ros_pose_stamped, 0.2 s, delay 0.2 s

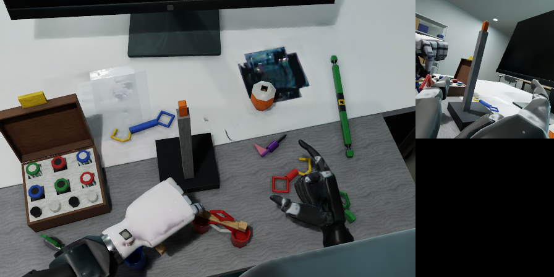R 396 -123 148, 49 79 37, 77 -59 24, 95, tips 3 63 175, 4 179 178, -7 91 119, -27 92 121, -46 95 119. L 365 52 111, 17 -47 -87, 26 -83 49, 0, tips 14 112 161, 16 139 166, 22 103 108, 41 105 108, 58 110 104. Camera 107 80 868, 47 -10 -88, -20 -98 0
right_pose: {position: {x: 0.3963, y: -0.1228, z: 0.1479}, orientation: {x: -0.451, y: -0.335, z: -0.768, w: 0.306}}
right_gripper: {position: 0.0950}
right_thumb: {thumb_x: 0.0030, thumb_y: 0.0632, thumb_z: 0.1746}
right_index: {index_x: 0.0044, index_y: 0.1789, index_z: 0.1783}
right_middle: {middle_x: -0.0074, middle_y: 0.0909, middle_z: 0.1192}
right_ring: {ring_x: -0.0275, ring_y: 0.0921, ring_z: 0.1212}
right_little: {little_x: -0.0458, little_y: 0.0950, little_z: 0.1193}
left_pose: {position: {x: 0.3655, y: 0.0525, z: 0.1110}, orientation: {x: 0.955, y: 0.149, z: 0.047, w: 0.252}}
left_gripper: {position: 0.0000}
left_thumb: {thumb_x: 0.0136, thumb_y: 0.1123, thumb_z: 0.1609}
left_index: {index_x: 0.0156, index_y: 0.1395, index_z: 0.1665}
left_middle: {middle_x: 0.0217, middle_y: 0.1027, middle_z: 0.1079}
left_ring: {ring_x: 0.0412, ring_y: 0.1051, ring_z: 0.1082}
left_little: {little_x: 0.0579, little_y: 0.1097, little_z: 0.1045}

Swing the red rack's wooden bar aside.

left_pose: {position: {x: 0.3662, y: 0.0496, z: 0.0859}, orientation: {x: 0.953, y: 0.160, z: 0.045, w: 0.255}}
left_thumb: {thumb_x: 0.0136, thumb_y: 0.1121, thumb_z: 0.1610}
left_index: {index_x: 0.0156, index_y: 0.1393, index_z: 0.1664}
